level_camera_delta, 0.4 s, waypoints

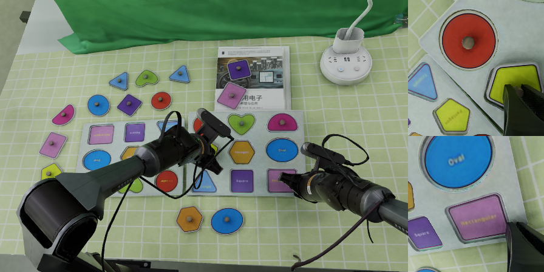R 138 815 220, -15 95 26, 91 24 -34, 5. L -96 790 313, 9 95 30, 72 14 -68, 12. Camera 837, -11 90 41, 99 12 0

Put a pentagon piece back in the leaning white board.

R503508495497501499499 L494504496500501501496
